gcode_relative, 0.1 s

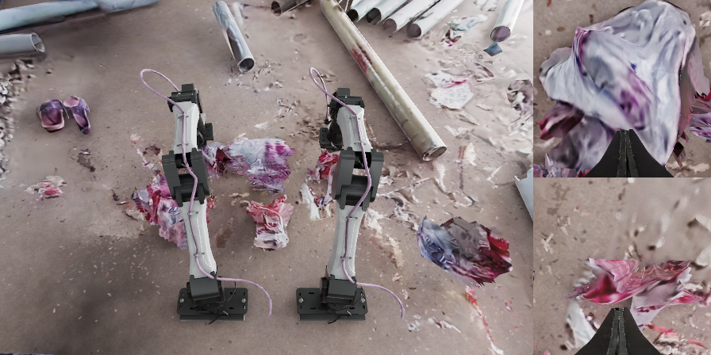R 486 -212 134, 16 -1 -99, -9 -100 0, 0. L 501 247 136, 15 2 -99, 15 -99 1, 0. Camera -144 19 915, 55 0 -84, 0 -100 0

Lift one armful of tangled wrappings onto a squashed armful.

T1 G91 G1 X2.0 Y4.9 Z3.5 A1.4 B-1.5 C0.3 S0.0
T2 G91 G1 X-6.5 Y-4.4 Z0.6 A0.2 B-0.5 C-2.7 S32.0
